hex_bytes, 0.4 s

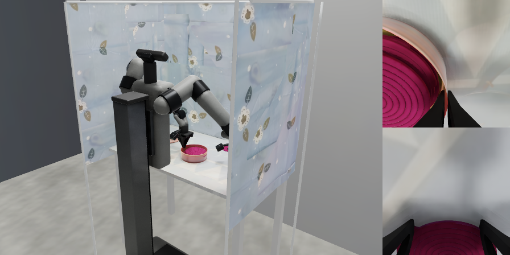R 247 840 1735, 0 100 -1, -9 1 100, 71. L -43 795 1853, 1 100 0, -76 1 65, 3. Camera 852, 0 34 94, 100 0 0

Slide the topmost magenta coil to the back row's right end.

7957DA80280080080033F800800800800800800FFF
